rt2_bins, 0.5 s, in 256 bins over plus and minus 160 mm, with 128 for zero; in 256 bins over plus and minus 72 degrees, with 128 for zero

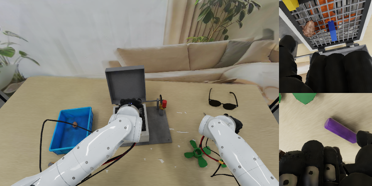R 463 -379 45, 29 8 -95, -28 96 0, 39, tips -23 -106 223, -16 -165 199, -1 -115 125, 6 -114 112, 16 -123 108. L 491 21 135, 15 -39 -91, 94 35 0, 43, tips -16 119 210, -1 169 197, 0 121 121, 2 119 99, 18 123 95. Camera 87 -23 721, 68 5 -74, 1 -100 -5

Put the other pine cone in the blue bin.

0 128 128 128 128 128 128 140 128 128 128 128 128 128 128 128 128 128 128 128 128 128 128 128 126 105 128 128 128 136 128 128 128 128 128 128 128 128 128 128 128 128 128 128 128
